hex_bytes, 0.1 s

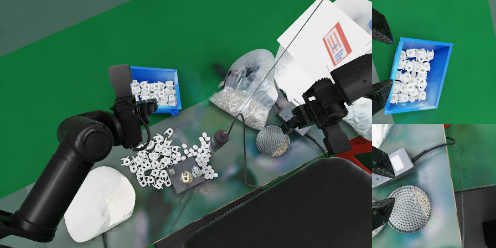R 343 888 186, 2 100 -8, -95 -1 -32, 36. L -146 821 248, -7 88 47, 99 -1 16, 60. Camera 981, 0 98 22, 100 0 0

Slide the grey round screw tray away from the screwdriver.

7BC7FF77E8018117F85D48008008008008008005E8
